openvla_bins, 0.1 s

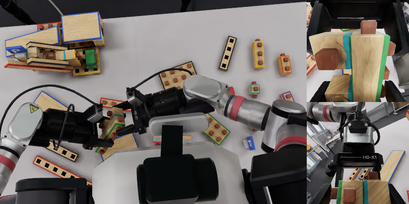R -101 55 1044, -95 30 10, -18 -78 60, 75. L -141 92 1081, 86 17 49, 19 78 -60, 75. Camera 1224, 0 -15 -99

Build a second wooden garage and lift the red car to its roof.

128 128 128 128 128 128 113 128 128 128 128 128 128 99
